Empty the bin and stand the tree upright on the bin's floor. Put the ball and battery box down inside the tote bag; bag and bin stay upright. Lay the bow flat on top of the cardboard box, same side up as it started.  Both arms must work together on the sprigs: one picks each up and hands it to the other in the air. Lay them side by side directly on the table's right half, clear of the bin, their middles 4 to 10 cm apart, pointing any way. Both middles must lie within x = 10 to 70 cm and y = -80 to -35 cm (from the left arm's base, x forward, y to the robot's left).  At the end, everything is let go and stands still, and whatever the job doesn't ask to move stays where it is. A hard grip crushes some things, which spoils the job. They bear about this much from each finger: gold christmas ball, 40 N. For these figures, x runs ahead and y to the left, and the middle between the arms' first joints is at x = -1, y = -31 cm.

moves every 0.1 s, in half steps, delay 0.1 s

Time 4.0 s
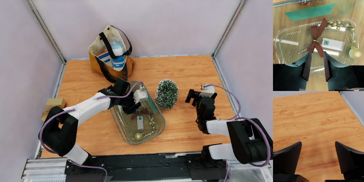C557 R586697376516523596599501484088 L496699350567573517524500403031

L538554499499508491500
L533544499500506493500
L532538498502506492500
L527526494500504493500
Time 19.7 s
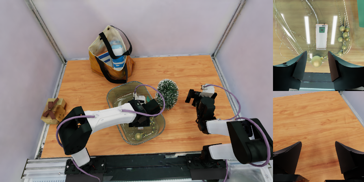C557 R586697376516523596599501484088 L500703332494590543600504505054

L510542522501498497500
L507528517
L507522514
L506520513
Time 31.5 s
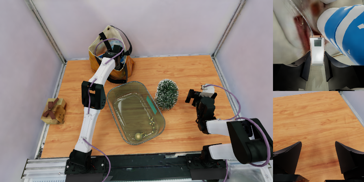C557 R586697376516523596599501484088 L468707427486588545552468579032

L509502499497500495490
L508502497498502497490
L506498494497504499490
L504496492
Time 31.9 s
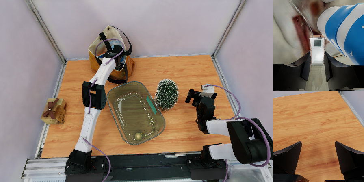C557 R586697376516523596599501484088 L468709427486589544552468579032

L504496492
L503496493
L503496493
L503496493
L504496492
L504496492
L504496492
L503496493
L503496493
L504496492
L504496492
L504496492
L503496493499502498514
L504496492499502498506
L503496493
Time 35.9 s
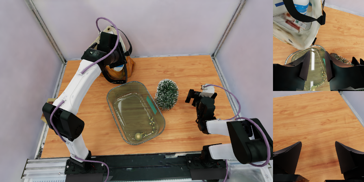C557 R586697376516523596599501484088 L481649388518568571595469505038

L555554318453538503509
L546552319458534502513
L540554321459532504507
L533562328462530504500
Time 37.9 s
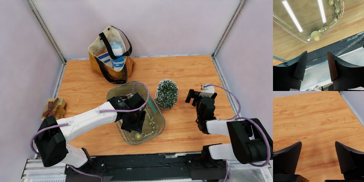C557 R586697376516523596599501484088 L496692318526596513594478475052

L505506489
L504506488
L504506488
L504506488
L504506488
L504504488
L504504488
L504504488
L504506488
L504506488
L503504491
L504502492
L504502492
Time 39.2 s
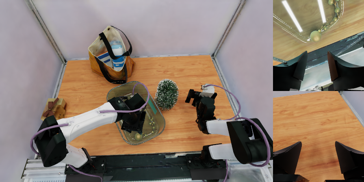C557 R586697376516523596599501484088 L497692317526596513594478475052

L503502493
L503502493
L503502493
L504502492
L503502493
L503502493
L503502493
L503502493
L511528488488498503500
L518556483480496509500
L519578482478494510500
L516580484481496508500
L511562488488496503500
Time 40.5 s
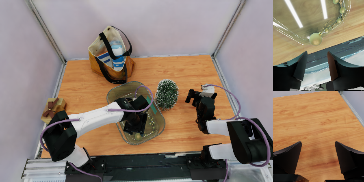C557 R586697376516523596599501484088 L498702316519598505596482479052

L513540494494496499500
L514534495
L511532495
L508530494
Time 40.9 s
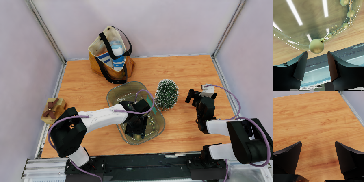C557 R586697376516523596599501484088 L499708316519598504596482481052

L507528496
L506524494
L506522494
L504516492
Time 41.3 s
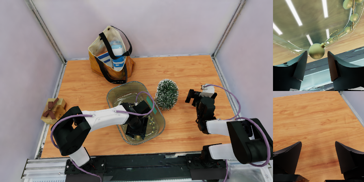C557 R586697376516523596599501484088 L499711316519598505596482481052

L503512493
L501508497
L498506501499500503500
L497506499
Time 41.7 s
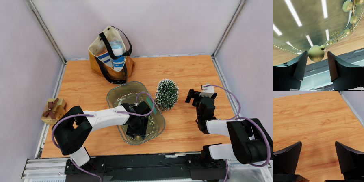C557 R586697376516523596599501484088 L500712316520598505596481481052

L497504499
L497504499
L497504499
L497504499
L497504499
L497504499
L497504499
hold
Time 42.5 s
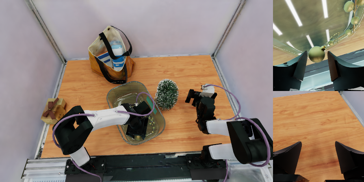C557 R586697376516523596599501484088 L500713316519598505597482481052

hold
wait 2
L500498500500500500494
L500498500500500500494
L500498500500500500488
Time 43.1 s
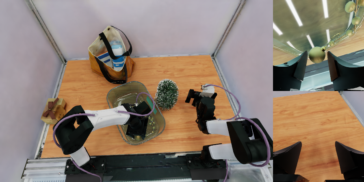C557 R586697376516523596599501484088 L500713316519598505597482481047

L500498500500500500488
L500498500500500500488
L501498502500500500491
L501498502500500500494
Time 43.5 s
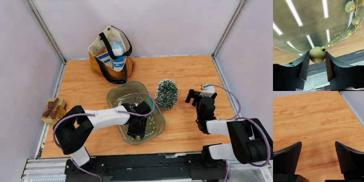C557 R586697376516523596599501484088 L500713316519598505597482481039

L501498502502500499494
L501498502502500499504
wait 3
L506468506502500496500
L510436510504500492500
L500398529513496491500
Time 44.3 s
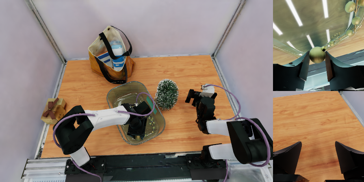C557 R586697376516523596599501484088 L500713316519598505597483481039

L490364550522494490500
L472350577534486489500
L454354596540482492500
L441368610544478494500
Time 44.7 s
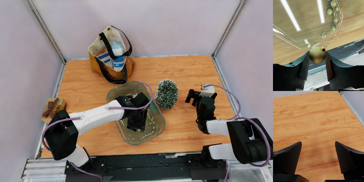C557 R586697376516523596599501484088 L499692325526595517596477484039

L438374615545476496500
L442376624549476494500
L446374631550476492500
L450376640553476493500
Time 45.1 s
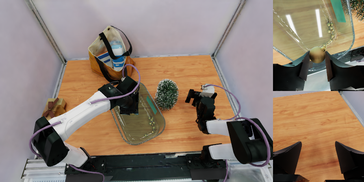C557 R586697376516523596599501484088 L491675342525588539597476492039

L456378648555474492500
L455378651556474493500
L456380656556474493500
L455386658554474495500
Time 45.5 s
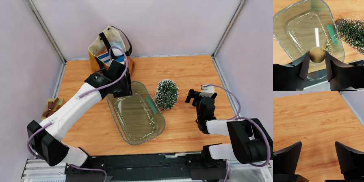C557 R586697376516523596599501484088 L484659361522576561596473499039

L453388660554472495500
L453386660554472495500
L455382661557472495500
L454382664559474494500
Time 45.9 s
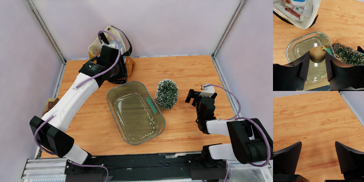C557 R586697376516523596599501484088 L478648382514562577596471506039

L452384665559474494500
L462420644542478491500
L473452624527484489500
L486488587510490490500
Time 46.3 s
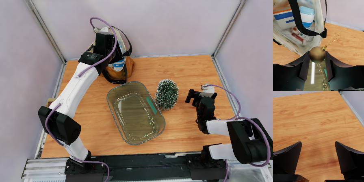C557 R586697376516523596599501484088 L472640403506548587594468511039

L493508558499496491500
L499504534499500491500
L501492523500500490500
L501482516503500491500
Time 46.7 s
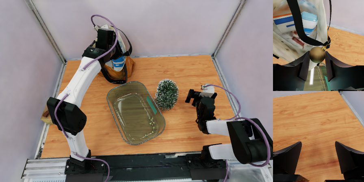C557 R586697376516523596599501484088 L471645409505552585594468514039

L500476514506500491500
L497486514506498494500
L495500513503498498500
L496498515
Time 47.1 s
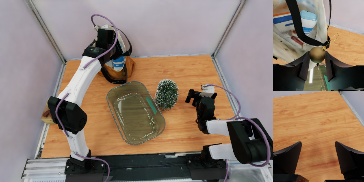C557 R586697376516523596599501484088 L472645410506552585593467514039

L496498515
L497498514
L496494512
L496492512505498497500
L496492512505498497500
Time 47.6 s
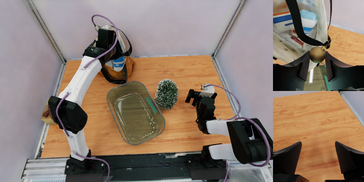C557 R586697376516523596599501484088 L472646410506553585593467514039

L496492512505498497500
L496492512505498497500
L496492512505498497500
L498492511505498497500
L498492511
L500490507
L502490506
L502492506
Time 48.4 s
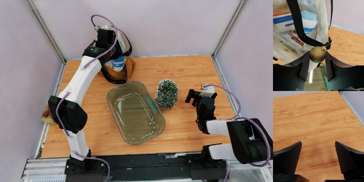C557 R586697376516523596599501484088 L471646410505553585593467515039

L502490506
L502490506
L502492506
L502492506
L502492506
L502492506
L502492506
L501492504
L501494504
L501494504
L501494504
L501494504
L501494504
L501494504
L501494504
L501496502
L501496502
L501496502
L501496502
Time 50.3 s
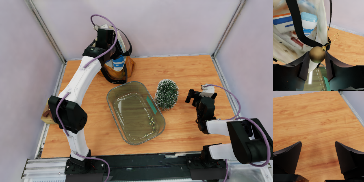C557 R586697376516523596599501484088 L471645411505552585593466515039

L501496502
hold
L496530505486500497500
L491564511469498494500
L486598529456488484500
L483618538445478477500
L487624535448468470500
L494620526452460465500
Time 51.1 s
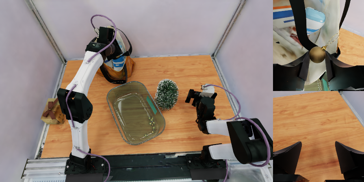C557 R586697376516523596599501484088 L469658420504564577589463527039

L497618514461458468500
L499610513471458469500
L495600511480458477500
L492598510483458485500
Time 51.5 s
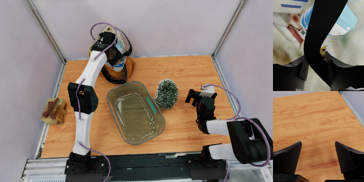C557 R586697376516523596599501484088 L468677425501577564576458550039

L497598509484462494500
L498600504485466503500
L497594495485468506500
L496582491484468508500
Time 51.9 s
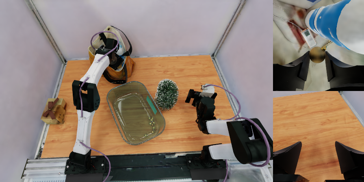C557 R586697376516523596599501484088 L466693427494583556562459567039

L501570487484472508500
L505564482481476508500
L504550481482482505500
L501536480481488501500
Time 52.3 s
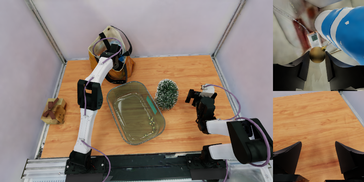C557 R586697376516523596599501484088 L467705427487587549554465577039

L499526481484492498500
L499520481484494498500
L498516479486496497500
L500514478487498499500
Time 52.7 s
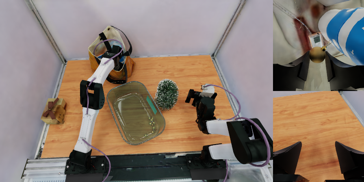C557 R586697376516523596599501484088 L467708427487588545550466580039

L499512477488500501500
L500510476488502501500
L503498486494502502500
L505486497499502503500
L505488497
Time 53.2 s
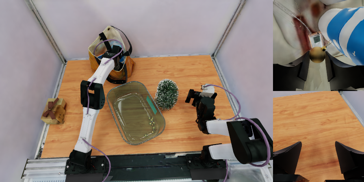C557 R586697376516523596599501484088 L468708427488588545550466580039

L503490493
L498498489
L497502488495502503500
L497502488495502503500
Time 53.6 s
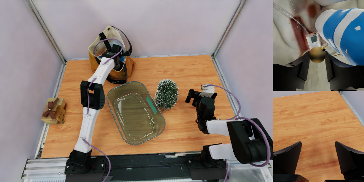C557 R586697376516523596599501484088 L468706428488588547550464579039

L498502487495502503500
L500502486495502503500
L500502486495502503500
L498502487495502503500
L498502487495502503500
L498502487495502503500
L500502486495502503500
L500502486495502503500
L498502487495502503514
L497500488495500503506
L497498488
L497498488
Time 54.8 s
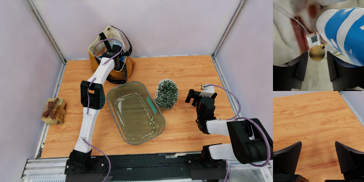C557 R586697376516523596599501484088 L468707428488588547550465579045

L497498488
L497498488
L497498488
L496482491502502506500
L495462496510504510500
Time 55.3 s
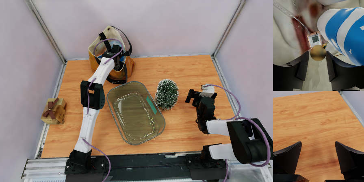C557 R586697376516523596599501484088 L468707427488588545550466580045

L496432501518510512500
L493398500525516512500
L496368501528526505500
L501348504530534499500
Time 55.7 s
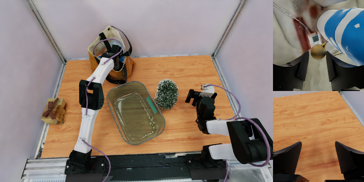C557 R586697376516523596599501484088 L467702426487586549555465576044

L503328508535538498500
L507324500533540499500
L506328484530544509500
L513328469527550515500
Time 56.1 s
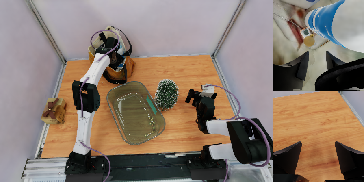C557 R586697376516523596599501484088 L468685426496580559565457563044

L516328453532556526500
L518330442541562535500
L512328422552556542500
L514324411566550544500
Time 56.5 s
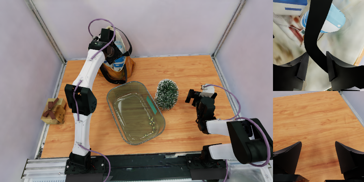C557 R586697376516523596599501484088 L467666420501573568581460542044

L532348394562528521500
L544368386555506499500
L555410378539490479500
L562452371524482467500
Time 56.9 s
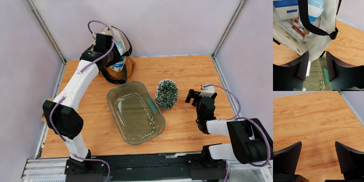C557 R586697376516523596599501484088 L472647396507557582590461519044

L563488365513482462494
L561508365506482459494
L560520368505484461488
L560526370503486462488
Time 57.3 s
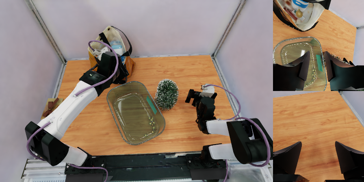C557 R586697376516523596599501484088 L481650375511556582584451522038

L561540372500490468488
L558552376496492473494
L557570381491496487500
L557584384488496496500
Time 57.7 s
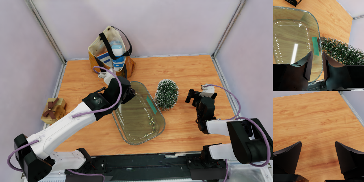C557 R586697376516523596599501484088 L492658352519557580579443523025

L565588393483498507500
L570592400478498515500
L579606410467500530500
L585612416456502539500
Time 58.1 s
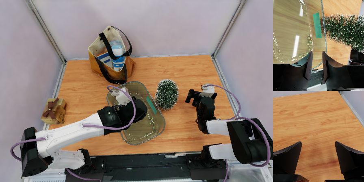C557 R586697376516523596599501484088 L506675331520569570584451525025

L581592441454500539500
L566584455451500535500
L534572475462500526500
L513564484472500516500
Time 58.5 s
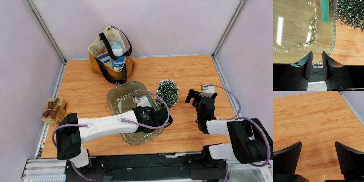C557 R586697376516523596599501484088 L519687326508583556591471531025

L496546493484500508500
L494530499491498504500
L494522502495498503500
L493520500
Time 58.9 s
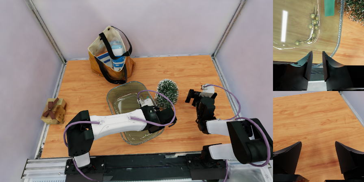C557 R586697376516523596599501484088 L521693325505587549592477532025

L493520497
L493518497
L493516497
L493516497
L493516497
L493516497
L493516497
L493516497
